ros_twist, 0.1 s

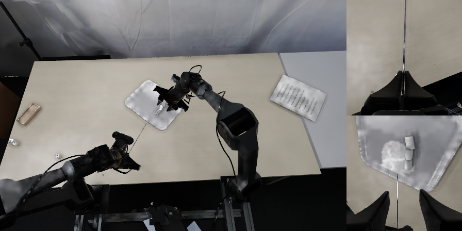R 355 -9 122, 6 48 -88, -39 -80 -46, 44. L 124 150 107, 24 -10 -97, -42 -91 -1, 2. Camera -109 -28 925, 46 -2 -89, -5 -100 0

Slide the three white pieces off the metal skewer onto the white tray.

right_twist: {linear: {x: 0.000, y: 0.000, z: 0.000}, angular: {x: 0.00, y: 0.00, z: 0.00}}
right_gripper: {position: 0.045}
left_twist: {linear: {x: 0.184, y: -0.003, z: -0.051}, angular: {x: -0.06, y: -0.11, z: 0.01}}
left_gripper: {position: 0.000}
